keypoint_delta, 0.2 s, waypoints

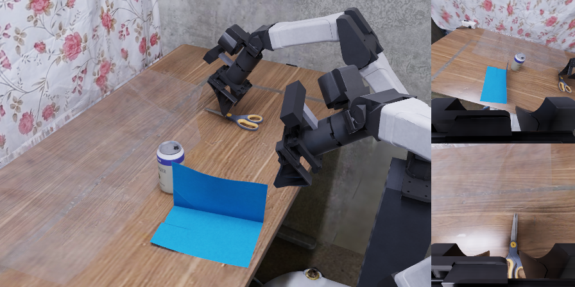R 44 676 1151, -48 85 20, 46 5 89, 69. L 129 539 673, -75 60 27, 23 -14 96, 61. Camera 732, 0 57 82, 100 0 0

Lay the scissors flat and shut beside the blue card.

R506509509509507513512501501 L500494501496496496500496504
